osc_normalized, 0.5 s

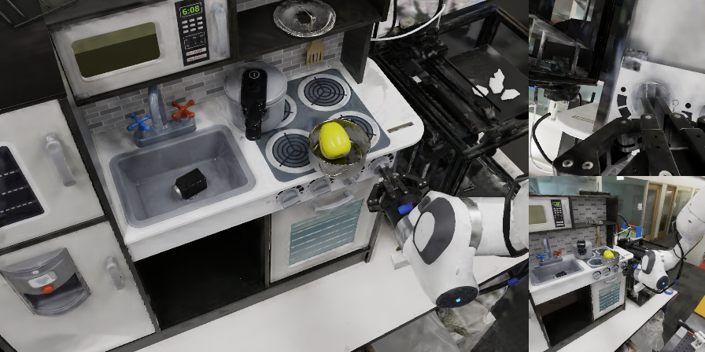R 592 -22 471, 93 -24 -28, 17 96 -24, 9. Camera 58 501 1399, 55 -25 -80, -41 -91 0

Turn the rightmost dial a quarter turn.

[-0.002, 0.002, 0.000, -0.544, 0.016, 0.001, 1.00]
